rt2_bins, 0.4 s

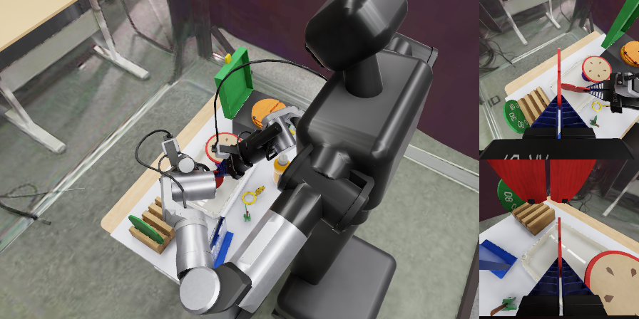R 354 82 110, 57 50 -65, 67 -74 1, 6. L 392 195 245, 51 -43 -74, -59 -80 5, 6. Camera -57 585 1182, 29 -47 -84, -85 -53 0

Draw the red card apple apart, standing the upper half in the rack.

0 128 128 128 128 128 128 255 137 159 119 141 154 163 255
